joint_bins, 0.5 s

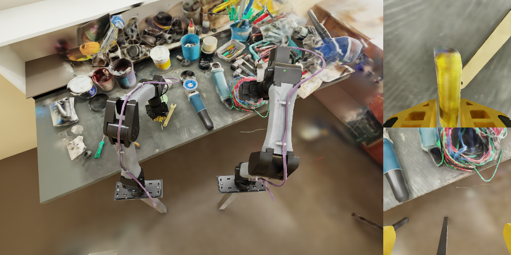R joints -13 77 97 -84 -7 -11, 269 -277 308, 44 1 -90, -1 -100 -2, 93. L joints -15 111 80 -59 0 -27, 342 135 61, 0 -1 -100, 20 -98 0, 16. Camera -197 -13 925, 48 -1 -88, -6 -100 -2

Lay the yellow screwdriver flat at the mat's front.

128 128 128 128 128 128 255 99 144 146 127 128 143 0
